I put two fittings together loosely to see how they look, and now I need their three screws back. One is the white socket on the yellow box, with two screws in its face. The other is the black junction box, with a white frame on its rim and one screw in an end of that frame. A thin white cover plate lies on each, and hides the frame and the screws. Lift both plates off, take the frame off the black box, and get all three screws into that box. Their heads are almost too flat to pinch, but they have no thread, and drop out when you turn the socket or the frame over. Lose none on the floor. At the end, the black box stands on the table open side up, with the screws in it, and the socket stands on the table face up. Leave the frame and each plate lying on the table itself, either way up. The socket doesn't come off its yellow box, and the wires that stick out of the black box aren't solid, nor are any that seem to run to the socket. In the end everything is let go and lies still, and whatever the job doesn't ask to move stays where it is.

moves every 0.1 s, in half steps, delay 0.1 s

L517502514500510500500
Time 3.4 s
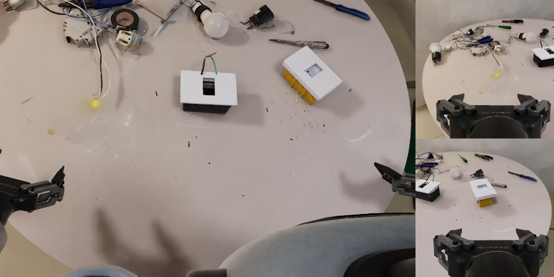C562 R624682339469559574593502537103e636641194 L460681326515558580598502480102e469632177

L533506528500520500500
L557510550500536500500
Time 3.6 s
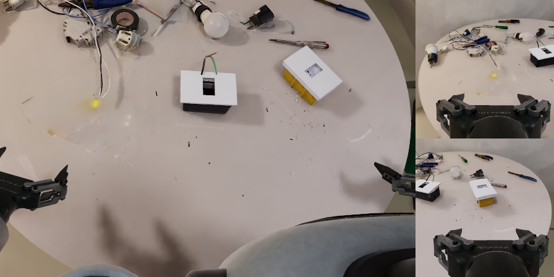C562 R624682339469559574593502537102e636641194 L463681328521557579596502473102e463633180

L575514566500546500500e358502589
L579516573500550500500e347496616
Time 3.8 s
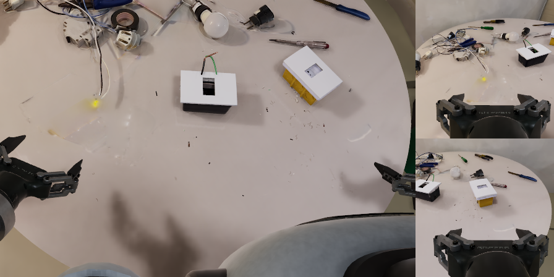C562 R624682339469559574593502537102e636641194 L472682336534557575590502457102e450634189

L581520571498552500500
L579520573498552500500
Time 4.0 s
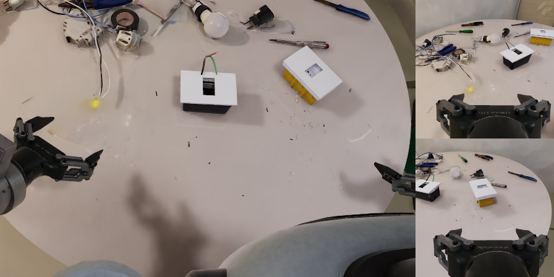C562 R624682339469559574593502537102e636641194 L484684345552557563577501436102e433634207

L579520575500552500500
L577520575500550500500
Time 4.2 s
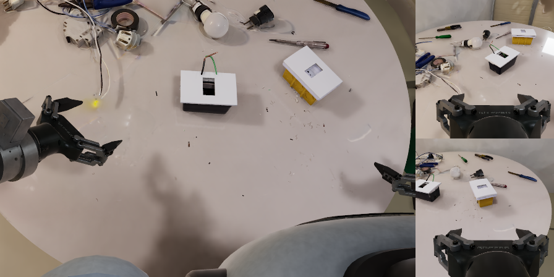C562 R624682339469559574593502537102e636641194 L492685350561557555566501425102e426634221

L575522574498550500500e462508683
L574520576498552502500e505540682
